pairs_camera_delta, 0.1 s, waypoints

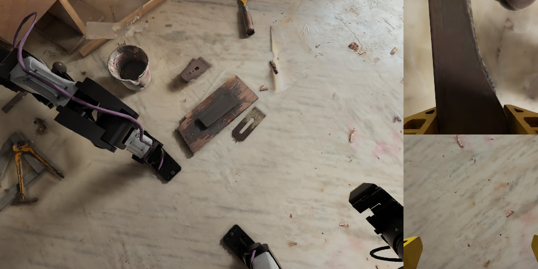R 390 163 492, 34 -14 93, 70 70 -15, 94. L -438 -131 728, -17 2 99, 73 -67 14, 49. Camera 820, 0 -23 -97

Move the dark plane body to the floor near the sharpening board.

L: position x=-2 y=-11 z=-41 rotation rx=+4.7 ry=-3.7 rz=+4.1 grip=-43
